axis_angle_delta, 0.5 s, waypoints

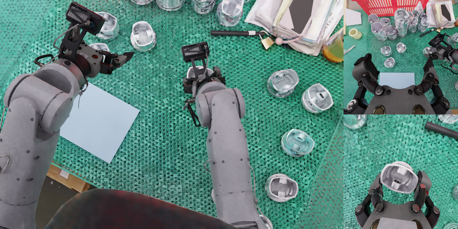R 518 29 41, 46 30 -83, 54 -84 0, 86. L 460 249 279, 81 -11 -57, -15 -99 -2, 121. Camera 203 3 1075, 18 6 -98, 34 -94 0

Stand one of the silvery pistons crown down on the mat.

right position: 0.1 0.0 -1.6; rotation: -0.97 0.17 -0.15 0.3; gripper: 10.0
